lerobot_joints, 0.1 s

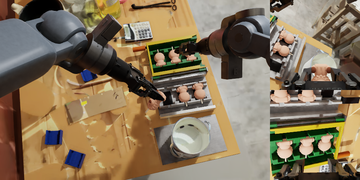R joints -117 -50 73 97 -30 28 -14, 573 -96 124, 36 41 -84, -24 91 34, 43. L joints 95 70 -51 -103 -129 25 50, 388 -17 219, -18 -67 -71, -76 -37 54, 35. Camera 158 -8 868, 35 8 -93, 3 -100 -7
{"right_j1.pos": -117.1, "right_j2.pos": -50.5, "right_j3.pos": 73.1, "right_j4.pos": 97.2, "right_j5.pos": -29.7, "right_j6.pos": 27.9, "right_j7.pos": -13.8, "right_grip.pos": 42, "left_j1.pos": 94.6, "left_j2.pos": 70.4, "left_j3.pos": -50.6, "left_j4.pos": -102.5, "left_j5.pos": -129.5, "left_j6.pos": 24.8, "left_j7.pos": 50.3, "left_grip.pos": 34}

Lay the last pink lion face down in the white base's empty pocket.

{"right_j1.pos": -116.7, "right_j2.pos": -45.3, "right_j3.pos": 73.0, "right_j4.pos": 100.0, "right_j5.pos": -33.0, "right_j6.pos": 26.5, "right_j7.pos": -9.4, "right_grip.pos": 42, "left_j1.pos": 97.1, "left_j2.pos": 71.0, "left_j3.pos": -50.7, "left_j4.pos": -98.4, "left_j5.pos": -132.4, "left_j6.pos": 23.8, "left_j7.pos": 54.6, "left_grip.pos": 0}
